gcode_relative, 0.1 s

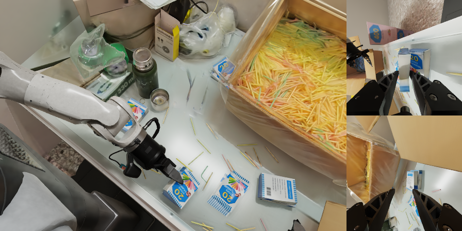R 249 -425 152, 84 17 -52, -46 -27 -84, 43. L 206 -144 64, -3 -84 -54, 4 54 -84, 26. Camera 102 -204 776, 32 23 -92, 58 -82 0

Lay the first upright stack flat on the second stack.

T1 G91 G1 X0.0 Y0.0 Z0.0 A0.0 B0.0 C0.0 S44.1
T2 G91 G1 X0.1 Y4.2 Z-1.2 A-0.3 B0.0 C-0.1 S43.5
